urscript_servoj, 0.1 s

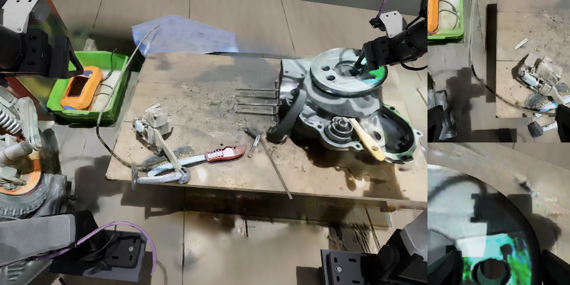R joints -8 119 101 -47 -12 -24, 499 -341 133, 44 16 -89, 33 -94 0, 65. L joints 12 74 90 -79 7 10, 276 350 296, 46 -3 -89, 0 -100 3, 90. Camera -31 10 618, 47 8 -88, 9 -99 -4
servoj([-0.1371, 2.0741, 1.7626, -0.8273, -0.2139, -0.4251]) # right
rq_move(69) # right
servoj([0.2143, 1.2994, 1.5645, -1.3727, 0.1243, 0.1818]) # left
rq_move(0) # left

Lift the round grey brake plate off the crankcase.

servoj([-0.1271, 2.0457, 1.9144, -0.9693, -0.2225, -0.3997]) # right
rq_move(156) # right
